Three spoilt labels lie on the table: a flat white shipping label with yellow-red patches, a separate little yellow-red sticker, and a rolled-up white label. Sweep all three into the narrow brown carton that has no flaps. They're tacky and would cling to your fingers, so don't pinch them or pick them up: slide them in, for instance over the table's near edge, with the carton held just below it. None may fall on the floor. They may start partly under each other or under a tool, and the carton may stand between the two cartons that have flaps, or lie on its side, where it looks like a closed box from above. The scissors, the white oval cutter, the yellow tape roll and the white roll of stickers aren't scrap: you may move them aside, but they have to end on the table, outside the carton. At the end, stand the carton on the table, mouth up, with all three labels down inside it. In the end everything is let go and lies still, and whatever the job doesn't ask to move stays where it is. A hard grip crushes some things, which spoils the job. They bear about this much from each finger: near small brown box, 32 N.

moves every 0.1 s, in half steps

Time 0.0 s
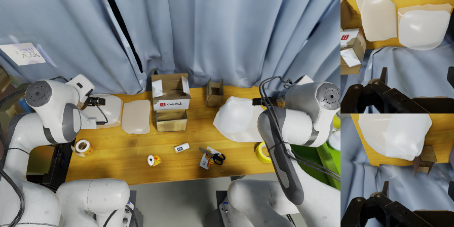C559 R601680369500586551400499502087e583641218 L419682371500587549400500501087e432640221

R492516495498494498462 L509514495498492498490
R485530492494488497462 L519526490496484496490
R466570481489474493465 L543562476491462491493
R448602473483460488474 L566590464489444487500
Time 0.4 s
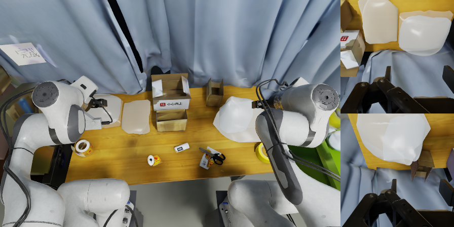C559 R598686368499588548400500496062e584641218 L422687370498589546400503491077e434641221

R435630464479450486484 L581614454488430483500
R430644459477444486493 L585624448488422483500
R430648459477442484500 L584628446488418481500
R429648461477440484500 L584626446490416481500
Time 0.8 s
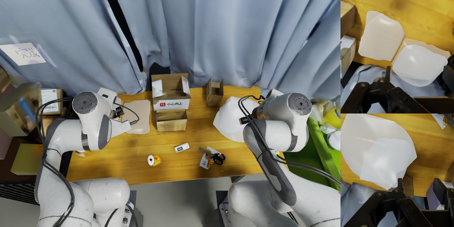C559 R587707362494594535405505471050e591640220 L436706363492593534411508456077e441642220

R431650463477440484500 L583626448490416481500
R431650465477440486500 L585626448490416481500
R431650467475440486500 L589628450488416481500
R427650469475440486500e787494689 L595630453486418481500
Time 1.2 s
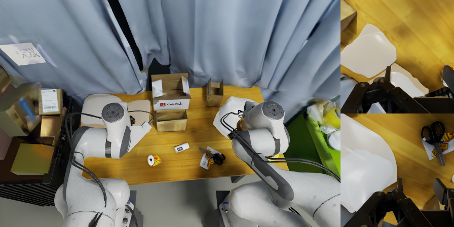C559 R579728355495598520418507444050e605635230 L448725354488597523438511422077e446641222

R417654468475440490500e751484724 L601632456486418479500
R405668463475440490500e664456753 L603634456484418478500
R405676461473442487500e555422775 L605638454482418478500e531418610
R419676462473448485500 L607640452482418478500e537414632
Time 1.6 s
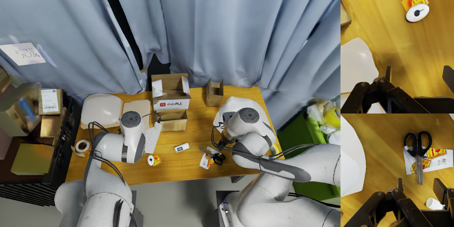C559 R567747350493599509436502423050e631632255 L460742348491599513470509405077e449634230

R460652478481466484500 L601640456482422480500
R496632502490480483500 L596636459482426480500
R518596520498490484500 L579624474486446483500
R525570529501494486500 L564616482489462485500
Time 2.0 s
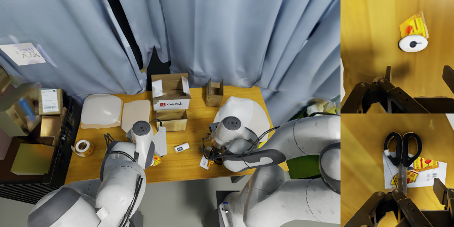C559 R559767344495600498448496415050e615619285 L470761341495600504505504400077e454623249

R521540528503496490500 L549590491491478489500
R514518525503498494500 L541566494493486489500
R508506521 L536538498495492491500
R502498518 L530518503499494494500
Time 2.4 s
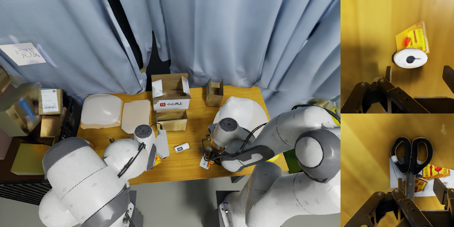C559 R561772346501600499449500414050e603616293 L474773339499600499514499401077e455616276

R499496514 L522506504
R499496512 L515498508
R497498510 L511496507
R497498506 L509496509
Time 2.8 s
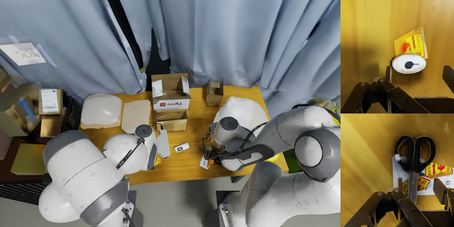C559 R561772347500600500449500414050e603616293 L476774339500600499515499401077e454616279

L505496507
L501496506
L498498504
L496498504
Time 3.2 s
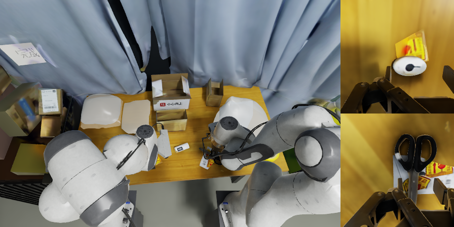C559 R561772348500600500449500414050e603616293 L477774340500600500515500401077e454616279

L496498504
L496498502
hold
hold
hold
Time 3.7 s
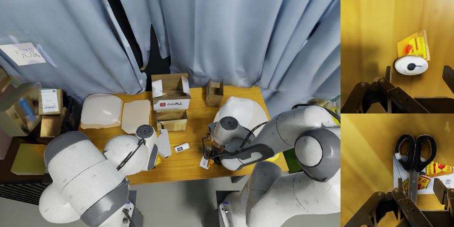C559 R561772348500600500449500414050e603616293 L476774340500600501515501401077e455616279

hold
hold
L498502496
R494516503500500500485 L490516501
R489532507500500500485 L481530506
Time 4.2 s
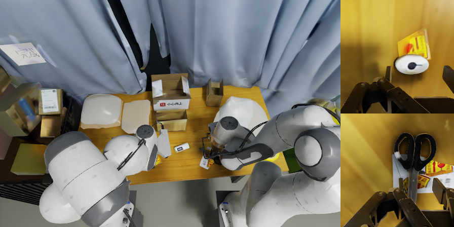C559 R560772348498600499448498414043e601616294 L475774341498600501514501401077e455616280

R491544507500498498488 L483542506
R503548506503498492500 L496538502497498494500
R513538507505496488500 L514532497495498487500e468502603
R519526510507496489500e368500497 L528522499498498484500
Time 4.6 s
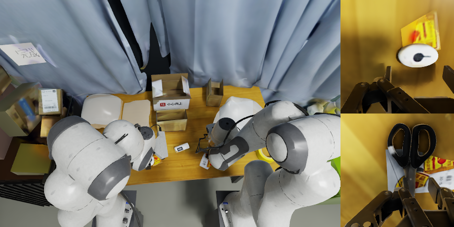C559 R557777348496600498448496415035e586616300 L470780341494600500514500401077e454616291

R521518508507496489500e385504487 L532516503500498484500e507508547
R520516504505496494500 L527510509501500488500e513508527
R514520499502496496500 L525510514503502488500e528512521
R510518499e437512506 L522504524505502490500
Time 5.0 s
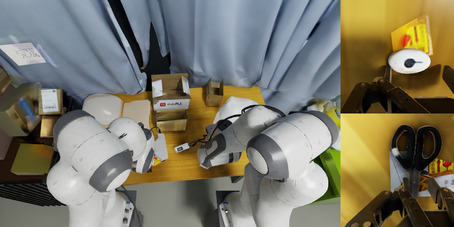C559 R558779348499600500449499414035e574616299 L471783337497600497516497401077e455617295

R512514503e457510510 L519500532507504493500
R512510505 L519494534509504495500
R507506507 L519492532507504495500
R505504507 L519490530507504495500
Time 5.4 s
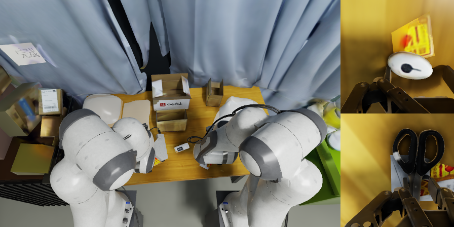C559 R559780348499600500449499414035e569617299 L471783338498600497516497401078e457618296

R502502504 L521490530507504495500
R504502504 L519490528507502495500
R504502504 L514492523506502497500
R504502502 L505494515
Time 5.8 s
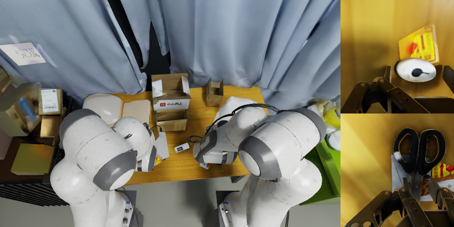C559 R559781348499600500449499414035e569617300 L474782341500600499514499401078e457618296

L499498508
hold
hold
hold
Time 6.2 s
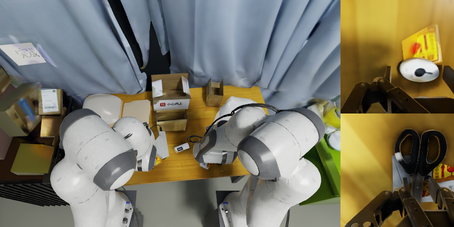C559 R560781349500600500449500414035e569617300 L473782342500600500514500401078e457618297

hold
hold
R498498500500500500464 L500500498500506500460
R498500500500500500464 L500500498500512500460
R498500500500500500467 L500500498500516500460
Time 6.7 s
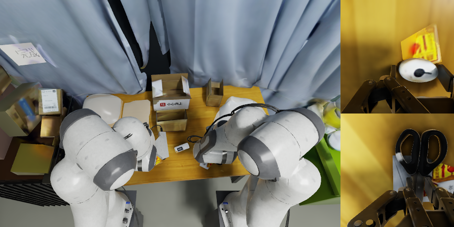C559 R560781349500600500449500414024e569617300 L474782342500600500511500401061e457618297

R498500500500500500475 L498500498500518500460
R498500500500500500476 L498500498500514500460
R498500500500500500476 L498500498498508500460
R500492504 L498486498498504500460
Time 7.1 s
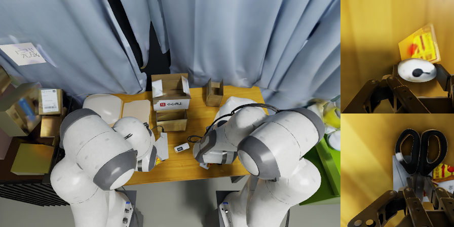C559 R560781349500600500449500414024e569617300 L474782342500600501505501400058e457618297

R498484500 L498486498
R500472498 L498480500
R491476485 L504476484496496498490
R488458483495512506490e663486474 L501458474494494495490e490486401
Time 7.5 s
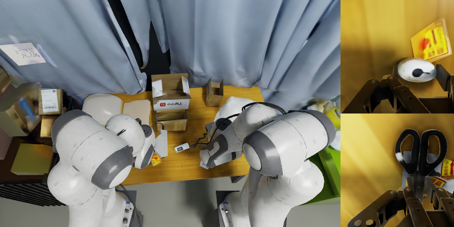C559 R561779352503600502452503412024e573616300 L472780346498600504502504400058e454617296

R489438489495518506490e690488450 L493442467492494495490e516496339
R490438537497540508490e634492469 L449446485492492495490e522498355
R489442589499562508490e561496488 L410446515496494496490e520498379
R487456631500578504490 L373446548501494494490e506496418
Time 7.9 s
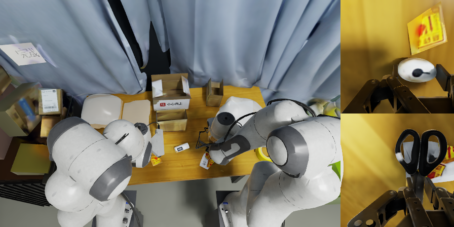C559 R559772358498600502436500423024e586615298 L466777346497600501507501400058e454616290

R486478647496582500490 L343454567501492494490e483492466
R481496653494582495490e301536543 L323468567497490494490
R484506665495584489490e283554557 L318490552490488495490
R486520663495582489490e292570570 L348516531486490495490
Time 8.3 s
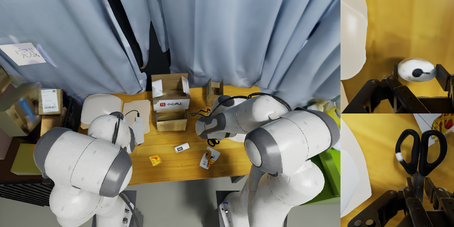C559 R556768375494600502413496450024e574616301 L443770359497600506511507401058e453616287

R487536651493572489490 L375532522485492492490
R499562596491546489490 L431558503487494489490
R505580551491528491490 L478578494489494487490
R504574518491516493490 L520580484493494485490e288528596
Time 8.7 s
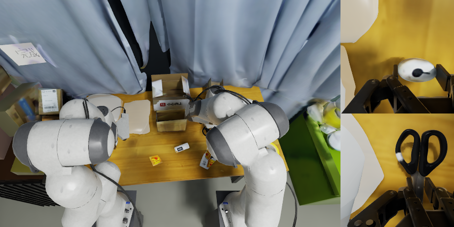C559 R555773394499600504403500476024e552626310 L423772365493600503512503401058e439615299

R502558502492508497490 L536578477493494485490e317534583
R500534502494504499490 L533570469493492487490e356534570
R498514502 L530564463491492487490e392530560
R498504504 L528552461491492489490e425526547
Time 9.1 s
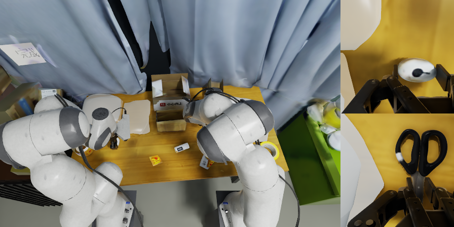C559 R555780394502600501402502479024e547631314 L424777366497600504512504401058e422617305

R496500502 L524540464491494491490
R496500500497502506490 L521528468490496495490
R496502498497502506490 L517522468492496497490
R496502496 L515520467492496497490
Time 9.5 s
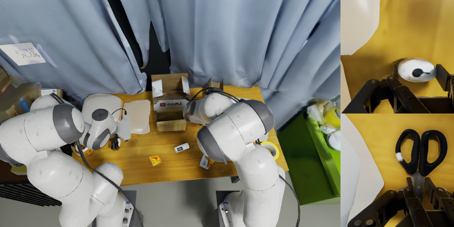C559 R555780395501600501402501480024e547631315 L426779366499600503513504401058e418619308

R496500496 L513520465492496497490
R494498495 L511518467492496497490
R494498495 L507514473494498497490
R494498497 L504508482
